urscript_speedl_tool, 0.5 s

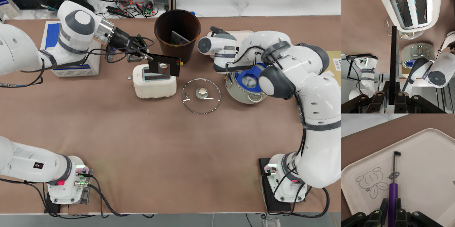R 290 1036 820, 39 75 54, 83 -3 -55, 16. L -90 716 524, 82 54 -19, 20 3 98, 9. Camera 1061, -1 94 35, 100 1 0

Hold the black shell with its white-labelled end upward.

speedl(in_tool([0.000, -0.001, 0.000, 0.00, 0.00, 0.00]), a=5) # right
rq_move(148) # right
speedl(in_tool([0.000, 0.000, 0.000, 0.00, 0.00, 0.00]), a=5) # left
rq_move(254) # left
